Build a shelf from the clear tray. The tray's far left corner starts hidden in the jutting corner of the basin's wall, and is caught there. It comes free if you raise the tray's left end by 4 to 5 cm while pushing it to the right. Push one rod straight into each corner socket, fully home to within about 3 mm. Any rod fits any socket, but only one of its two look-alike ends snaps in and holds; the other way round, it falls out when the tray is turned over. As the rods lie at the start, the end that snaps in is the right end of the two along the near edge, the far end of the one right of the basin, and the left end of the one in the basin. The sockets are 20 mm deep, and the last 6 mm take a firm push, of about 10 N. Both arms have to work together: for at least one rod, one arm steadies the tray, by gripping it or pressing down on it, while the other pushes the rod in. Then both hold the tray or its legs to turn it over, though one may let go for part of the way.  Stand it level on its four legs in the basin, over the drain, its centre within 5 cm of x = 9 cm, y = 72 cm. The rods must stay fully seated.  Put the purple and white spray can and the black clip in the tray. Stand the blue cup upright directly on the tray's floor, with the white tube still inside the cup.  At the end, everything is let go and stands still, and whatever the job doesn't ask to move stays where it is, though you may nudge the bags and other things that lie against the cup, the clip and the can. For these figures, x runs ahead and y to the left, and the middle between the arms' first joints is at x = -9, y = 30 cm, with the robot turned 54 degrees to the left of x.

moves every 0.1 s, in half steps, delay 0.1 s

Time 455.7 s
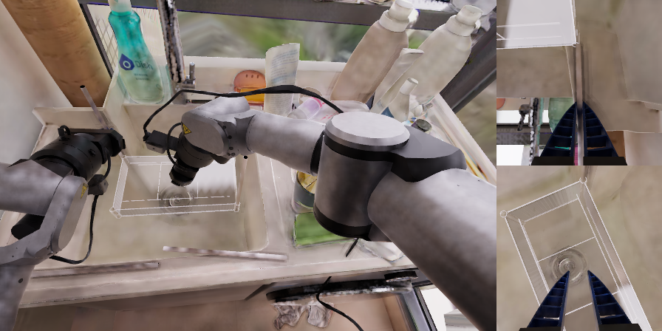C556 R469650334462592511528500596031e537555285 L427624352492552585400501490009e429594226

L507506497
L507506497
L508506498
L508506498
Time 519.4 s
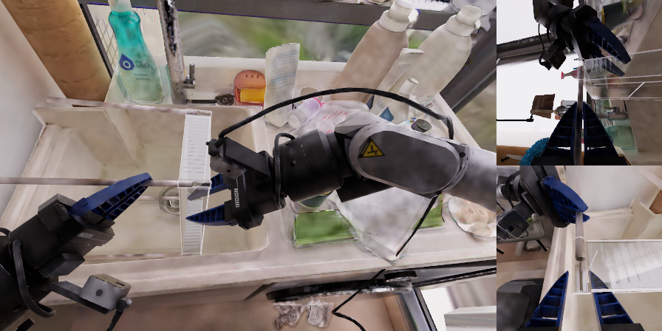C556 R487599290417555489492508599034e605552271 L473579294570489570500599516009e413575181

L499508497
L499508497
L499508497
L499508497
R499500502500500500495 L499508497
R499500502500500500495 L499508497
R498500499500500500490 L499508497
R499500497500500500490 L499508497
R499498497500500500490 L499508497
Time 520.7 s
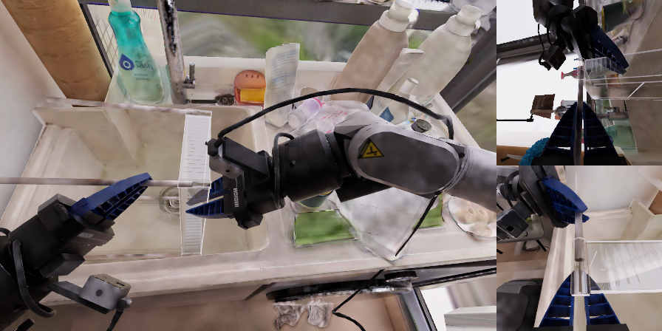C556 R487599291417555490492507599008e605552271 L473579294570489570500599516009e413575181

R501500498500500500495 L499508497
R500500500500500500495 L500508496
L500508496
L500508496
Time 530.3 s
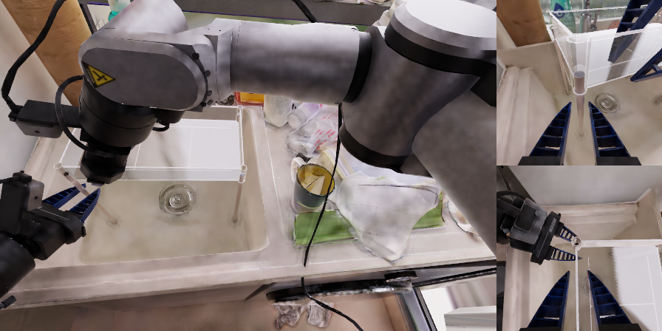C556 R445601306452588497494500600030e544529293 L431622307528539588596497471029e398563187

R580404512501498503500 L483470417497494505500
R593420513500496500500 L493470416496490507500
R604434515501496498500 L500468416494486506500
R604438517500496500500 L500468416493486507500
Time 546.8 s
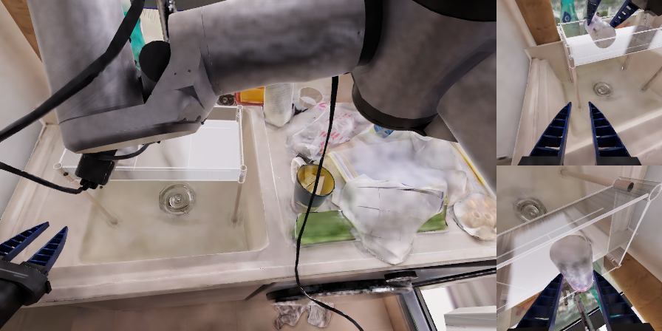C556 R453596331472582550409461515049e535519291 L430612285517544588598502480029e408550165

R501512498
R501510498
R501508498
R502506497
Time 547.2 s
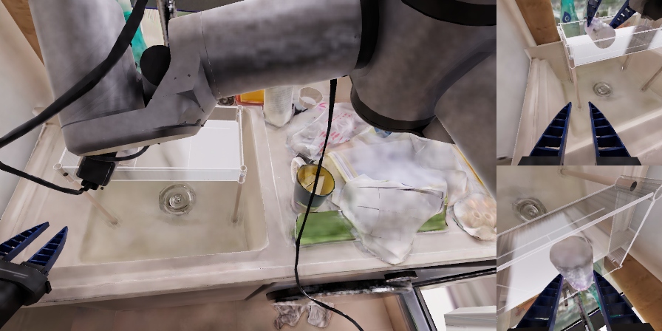C556 R453597331472582550409461515049e535519291 L430612285517544588598502480029e408550165

R502506497
R502506497
R501504498
R501504498
R502506497
R502506497
R502504497
R502504497
R500500500
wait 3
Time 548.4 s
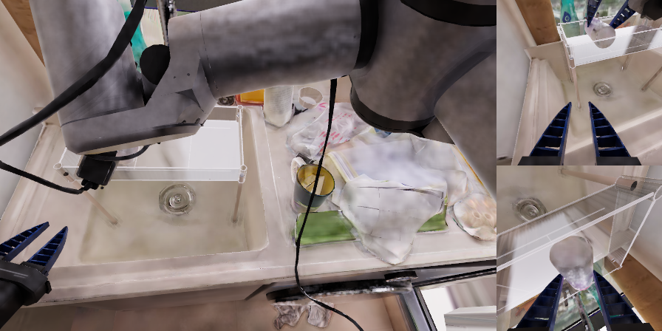C556 R453597331473582550409461515049e535520291 L430612285517544588598502480029e408550165

hold
R499500497500500500514
R500500500500500500514
R500500500500500500512
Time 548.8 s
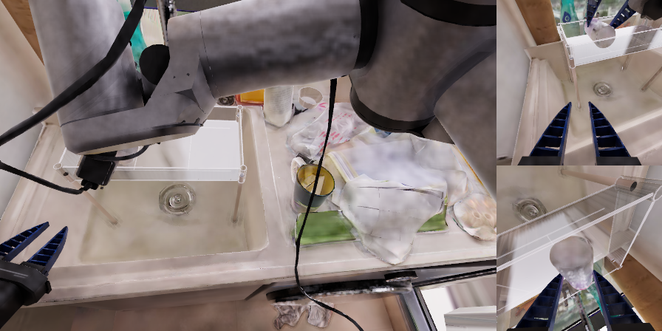C556 R453597331473582550409461515060e535519291 L430612285517544588598502480029e408550165

hold
hold
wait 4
R520460475499504502500
R538418450498508503500
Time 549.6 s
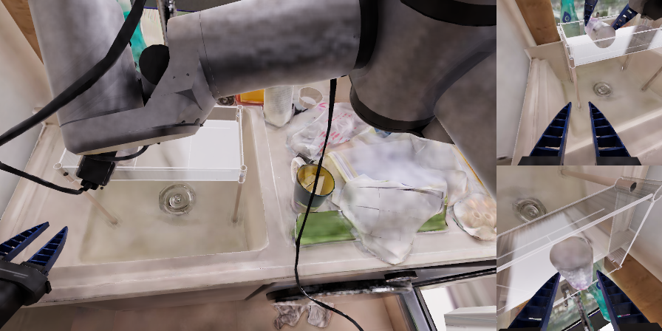C556 R455595329474583549409461517062e536517291 L430612285517544588598502480029e408550165

R551420463493524507500
R564446481485542512500
R567468494483550513500
R564476499483550513500
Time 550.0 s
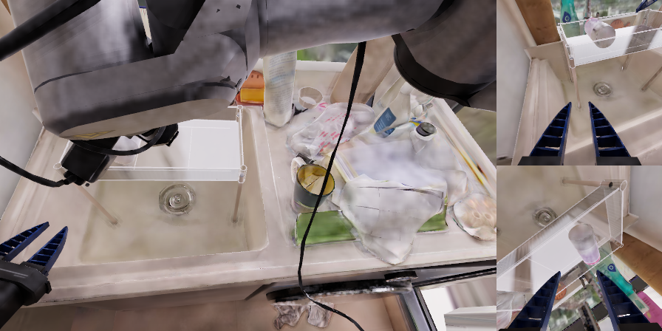C556 R467583323481586548421458544062e544509292 L430612285517544588598502480029e408550165

R566482500483550513500e534464498
R567484502483550513500e538460495
R567480509485550512500
R570484508483550513500
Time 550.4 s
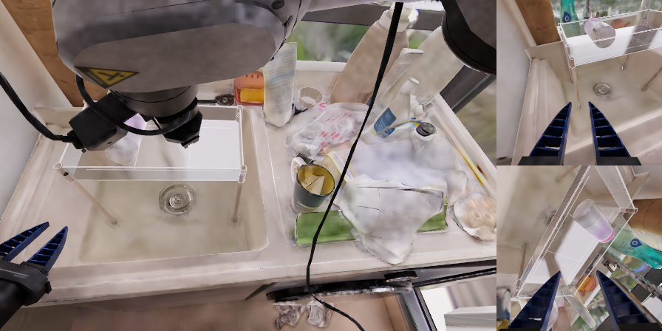C556 R480579323489590541448459575062e552504292 L430612285517544588598502480029e408550165

R579492516482550515500
R589500527482552515500e567482494
R601508534481552512500e571482492
R606508545484552511500
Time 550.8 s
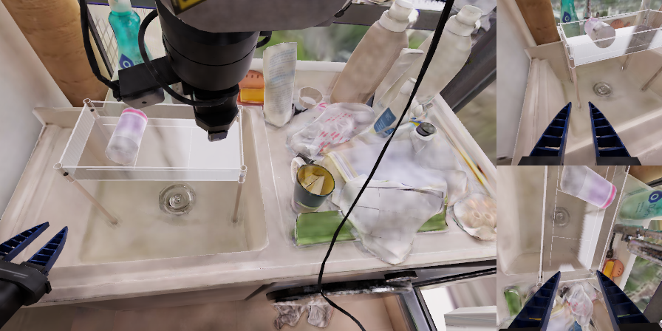C556 R498579326493595531483468593062e564503292 L430612285517544588598502480029e408550165

R608512546483554513500
R608516543482554515500
R608522543482552515500
R609530541481552512500e558512486
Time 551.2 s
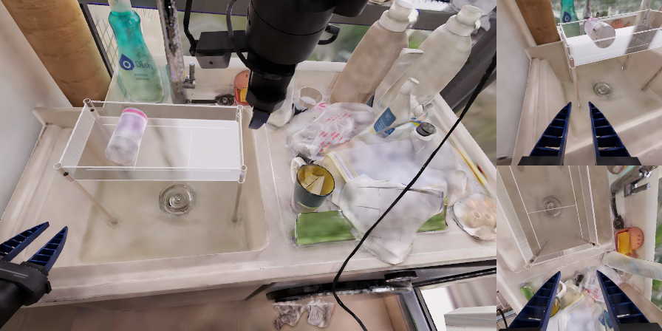C556 R519582335493598521522481596062e578505290 L430612285517544588598502480029e408550165

R600558531484546511500e550520488
R593582524488538509500
R586602513487530506500
R578608511488528504500
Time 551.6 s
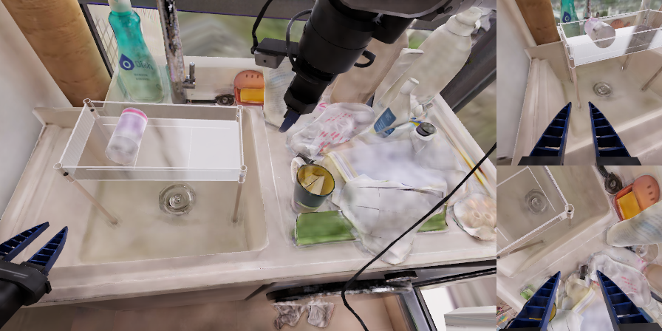C556 R537596341490599513548493587062e587511288 L430612285517544588598502480029e408550165

R576610510490526505500
R576610510490526505500
R550566503493518503500
R518524497497506501500
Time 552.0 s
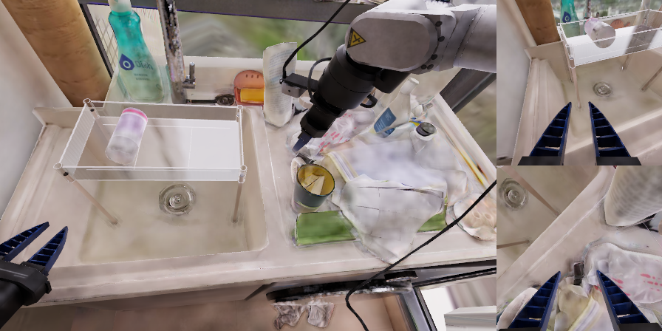C556 R549614343489599509561499579062e591519288 L430612285517544588598502480029e408550165

hold
hold
hold
hold
R500504500500500500472
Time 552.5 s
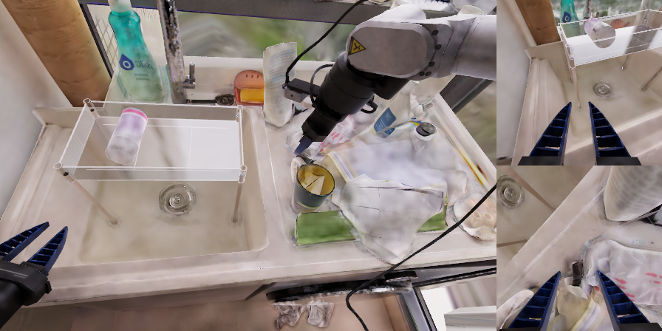C556 R549616342489599509562500579062e591521288 L430612285517544588598502480029e408550165

R497510501500500500472
R496514500499500497484
R495516497
R497510498
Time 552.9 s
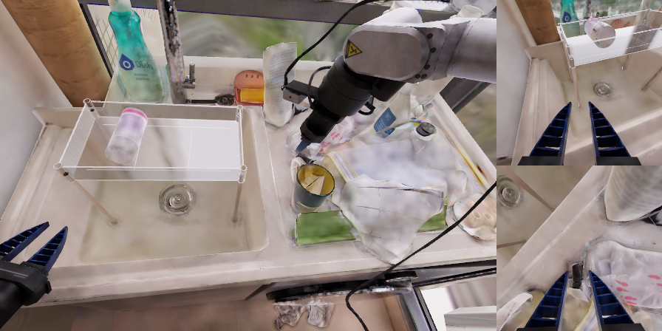C556 R549618342489599509562500578035e591522288 L430612285517544588598502480029e408550165

R497510501
R497514501
R496516500
R497516498
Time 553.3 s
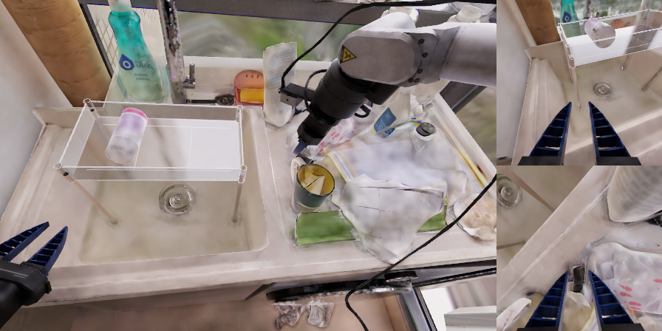C556 R548619343489599509562500578035e590523289 L430612285517544588598502480029e408550165

R497510498
R498512499
R497514501
R498516499
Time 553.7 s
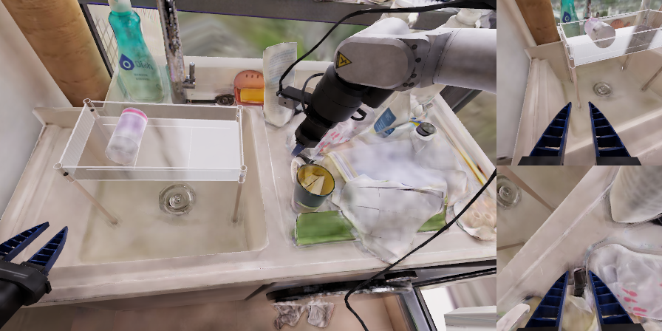C556 R547621343489599509562500578035e589524289 L430612285517544588598502480029e408550165

R498516499
R501512498
R501512498
R503514499
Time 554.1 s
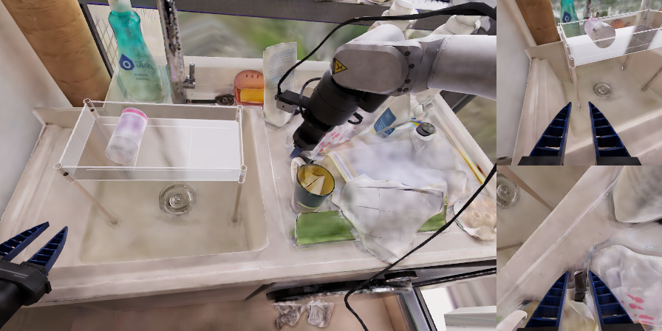C556 R547624343489599509562500578035e588525289 L430612285517544588598502480029e408550165

R504516498
R504516498
R504514498
R508512495
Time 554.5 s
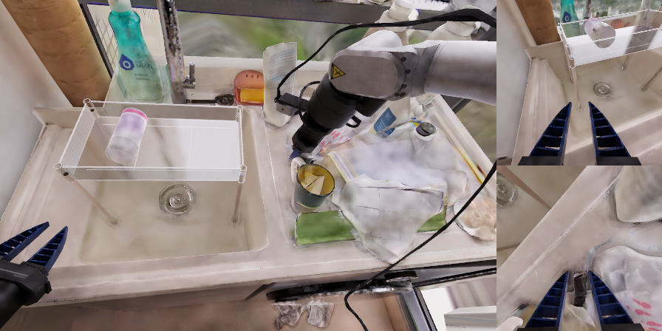C556 R547626343489599509562500578034e588526289 L430612285517544588598502480029e408550165

R510512495
R510512495
R511512493
R514510492
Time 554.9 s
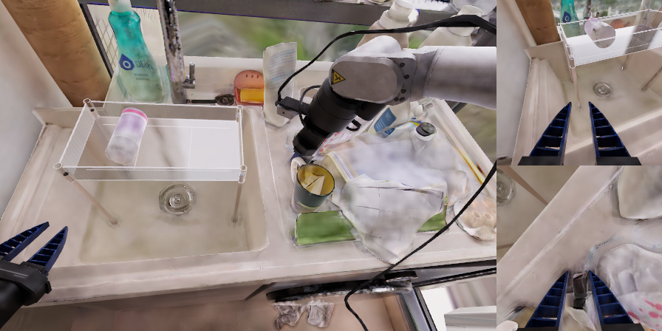C556 R548628342489599509562500578034e589527289 L430612285517544588598502480029e408550165

R515506491
R514502492
R515502491
R511502493
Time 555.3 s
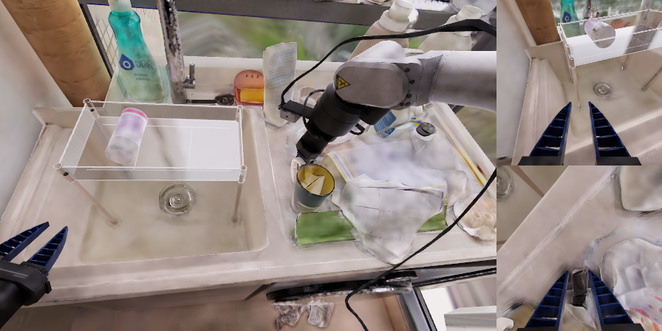C556 R551629340489599509562500578034e591527288 L430612285517544588598502480029e408550165

R507502497
R504502500
R504502500
R503502499
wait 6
R503502499500500500466
